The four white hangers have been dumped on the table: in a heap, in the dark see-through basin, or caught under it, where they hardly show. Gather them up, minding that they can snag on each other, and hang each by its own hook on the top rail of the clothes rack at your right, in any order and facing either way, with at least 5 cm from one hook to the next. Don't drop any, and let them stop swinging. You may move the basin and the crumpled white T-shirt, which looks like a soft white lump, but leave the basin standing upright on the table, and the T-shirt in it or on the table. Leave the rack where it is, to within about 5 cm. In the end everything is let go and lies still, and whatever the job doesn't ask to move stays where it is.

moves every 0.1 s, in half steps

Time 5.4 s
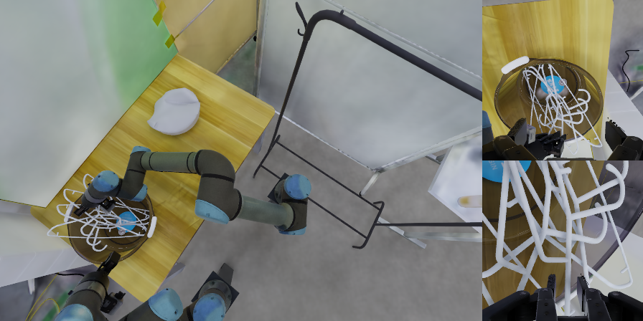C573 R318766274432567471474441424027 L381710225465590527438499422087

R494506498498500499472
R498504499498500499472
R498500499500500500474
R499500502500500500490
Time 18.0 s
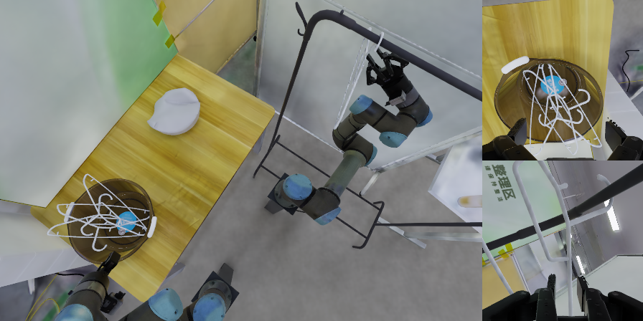C573 R603659393429453552558419505027 L381710225465590527438499422087

R506504494
R506504494
R506504494
R506504496
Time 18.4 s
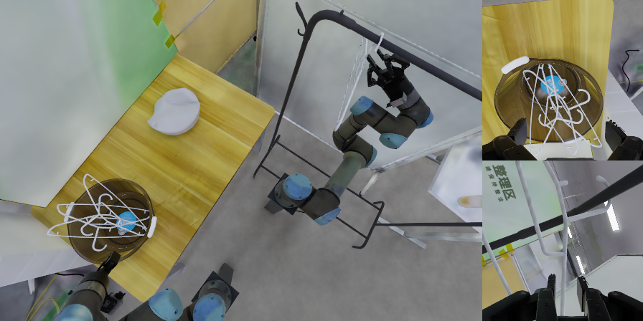C573 R604660392429453552558419505027 L381710225465590527438499422087

R505504497
R505502497
R505502497
R506502496
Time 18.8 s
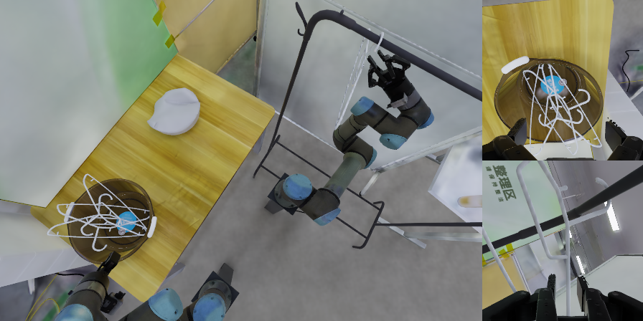C573 R605660391429453552558419505027 L381710225465590527438499422087

R505504497
R503502497
R503502497
R504502495
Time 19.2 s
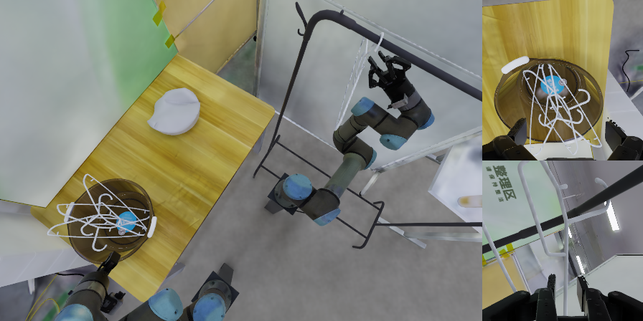C573 R605661391429453552558419505027 L381710225465590527438499422087

R506502496
R505502497
R505502497
hold
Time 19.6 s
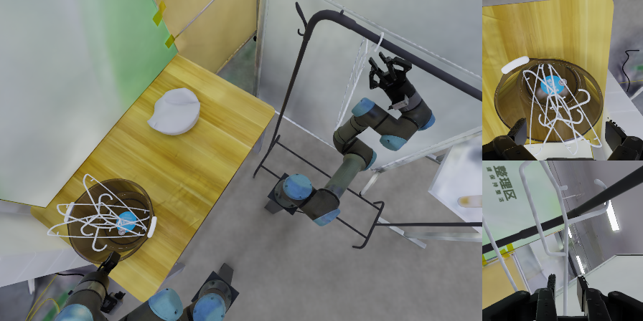C573 R606661390429453552558419505027 L381710225465590527438499422087

hold
hold
hold
hold
hold
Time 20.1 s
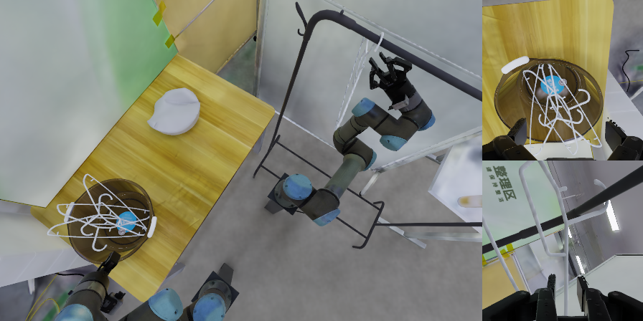C573 R606661390429452552558419505027 L381710225465590527438499422087

hold
hold
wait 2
R499486479504502499500
R493448418515506499500
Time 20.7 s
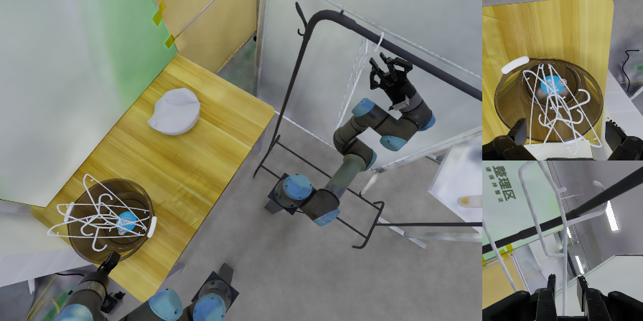C573 R606660388429451551558419503027 L381710225465590527438499422087

R475398332530512493500
R436368252544514487500
R443410321531510489500
R402424299533508483500
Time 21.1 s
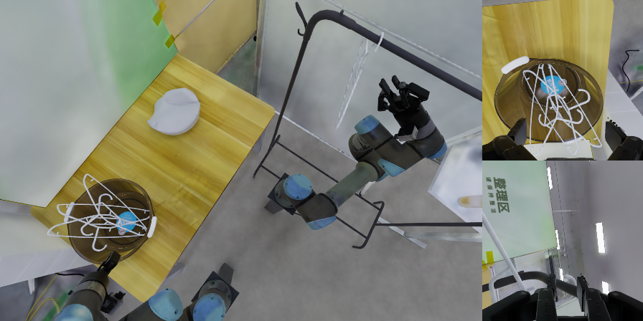C573 R598641353430445545553417481027 L381710225465590527438499422087

R345436268536508474500
R356448297532508475500
R325484322527506469500
R284520332523504461500
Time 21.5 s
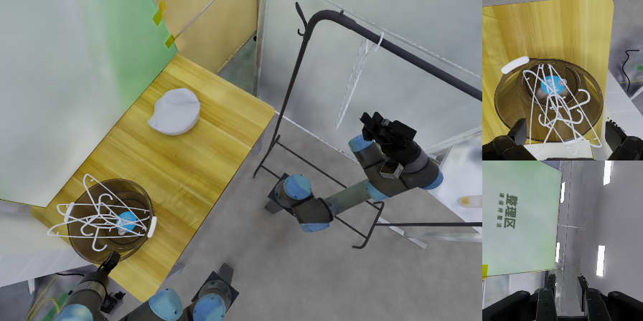C573 R569634316422450538537415463027 L381710225465590527438499422087

R307520357519502466500
R317546402511500468500
R318566426507502466500
R287588426506502458500
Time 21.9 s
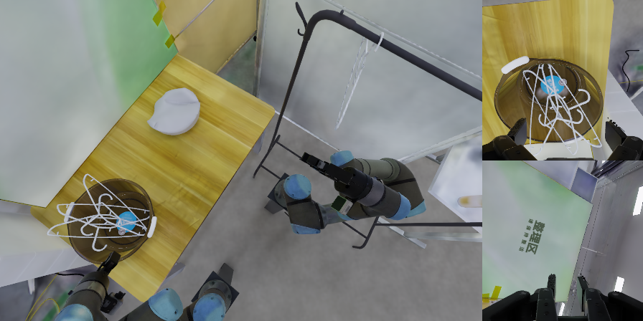C573 R532643296413466536516412455027 L381710225465590527438499422087

R368564465501502473500
R442532489500500487500
R485510499
hold
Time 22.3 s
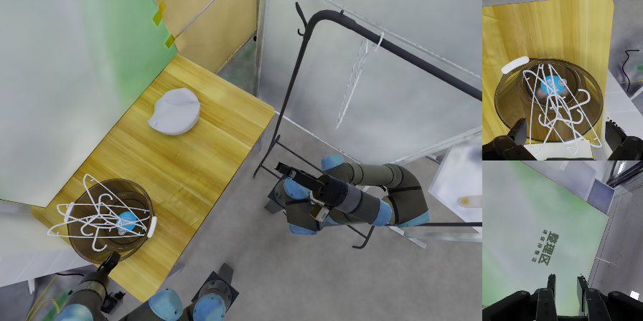C573 R520649293410474535509411455027 L381710225465590527438499422087

hold
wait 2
R494498498
R483494494501500496500
R463486490502498494500
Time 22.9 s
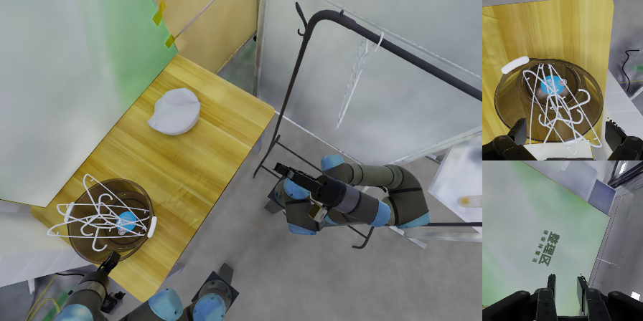C573 R518649292410475536507411455027 L381710225465590527438499422087

R442480485503496490500
R420476480504494487500
R399474475506494483500
R378474473506492481500
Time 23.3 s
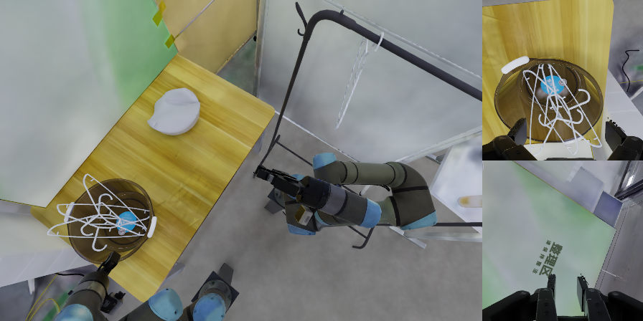C573 R503645289407482532501412453027 L381710225465590527438499422087

R358480472505492478500
R337488470506490477500
R320498472504490474500
R302512475505488472500
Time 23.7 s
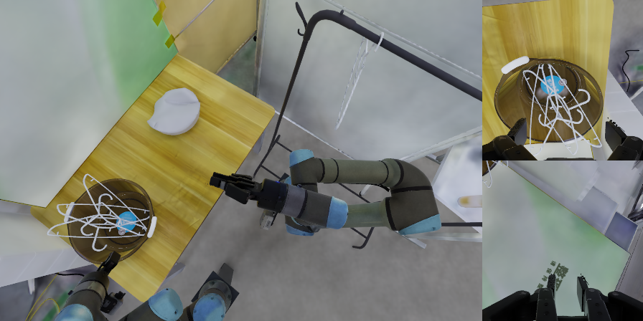C573 R472643283403496526490414449027 L381710225465590527438499422087

R289528477504488470500
R277548481504488470500
R271568486502488469500
R267590493501486471500
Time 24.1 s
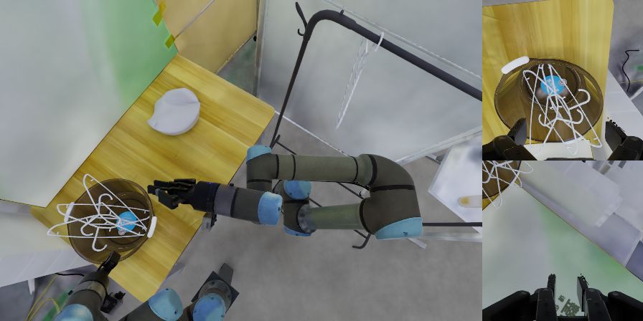C573 R431653280403515518478418447027 L381710225465590527438499422087

R267610499499486470500
R270632502497486470500
R281650508495488469500
R292670512495488471500
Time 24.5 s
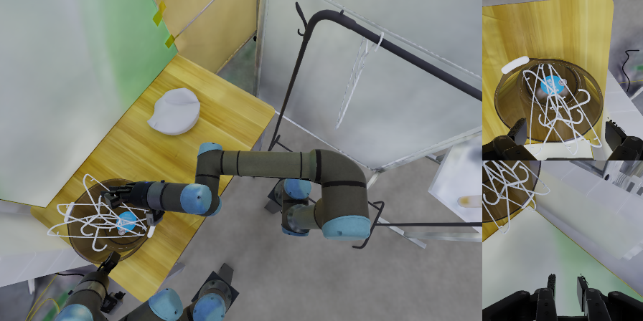C573 R389678281406534509467423446027 L381710225465590527438499422087

R307682517493488470500
R325690520492488472500
R344694520492488474500
R365696521493490477500
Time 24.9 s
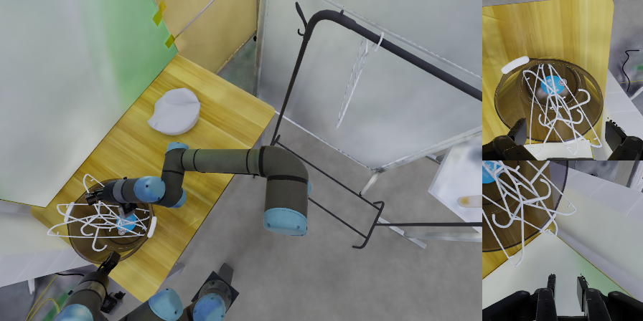C573 R358713285413550501458427446027 L381710225465590527438499422087

R384688519492492480500
R405678519492492480500
R423660517490494484500
R440638516492494485500
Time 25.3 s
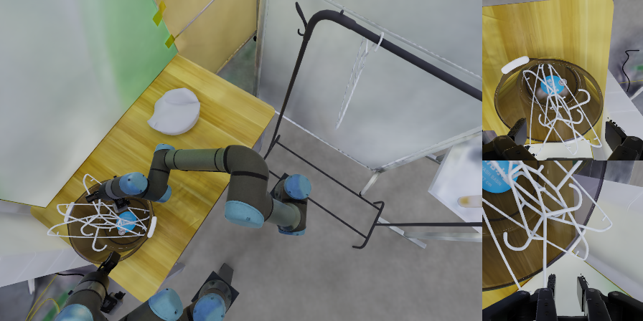C573 R341745288420560494451430448027 L381710225465590527438499422087

R456614513495496490500
R470584509496496492500
R482550505
R491520501
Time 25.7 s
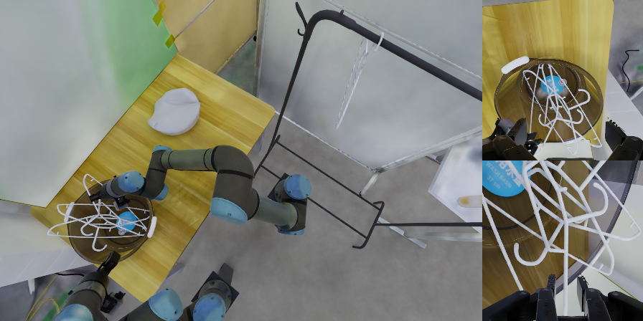C573 R336760289423563491449431449027 L381710225465590527438499422087

R497504501
hold
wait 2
R472518497
R423558491501500498500
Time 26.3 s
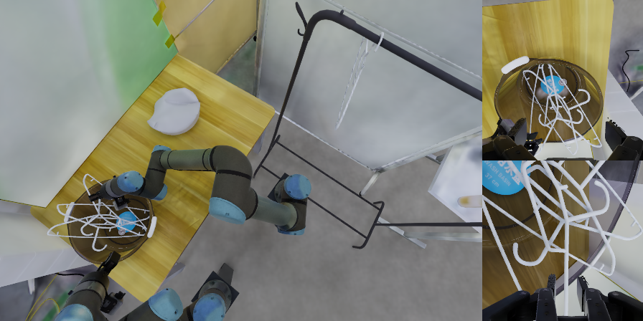C573 R332762289423563491449431449027 L381710225465590527438499422087

R406578486
R442556489
R485518495
hold
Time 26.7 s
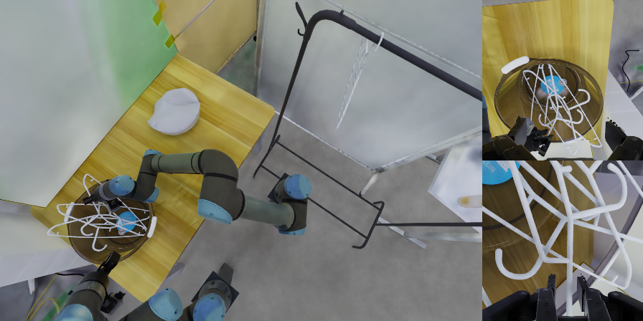C573 R323770288423564491449431449027 L381710225465590527438499422087

hold
hold
R500498500501500498472
R500498500501500498472
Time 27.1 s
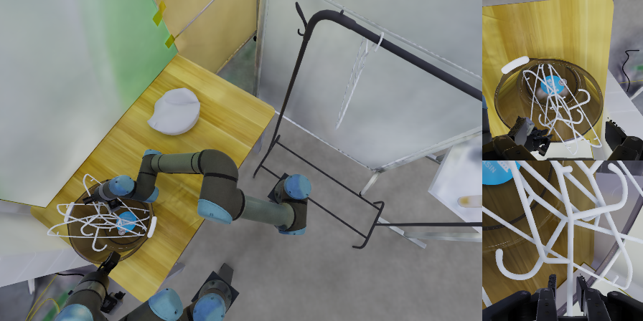C573 R323771288424564491448432449018 L381710225465590527438499422087

R500496500500500500474
R500498500502500501490
R500480500500500500493
R500460500500500500493
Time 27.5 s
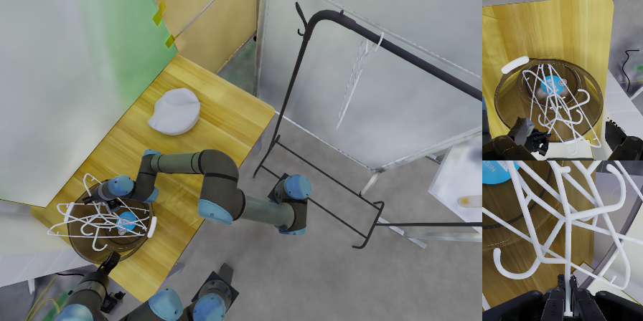C573 R323769288424564491448432448006 L381710225465590527438499422087

R500436500500500500493
R500430500
R499426502
R500426500
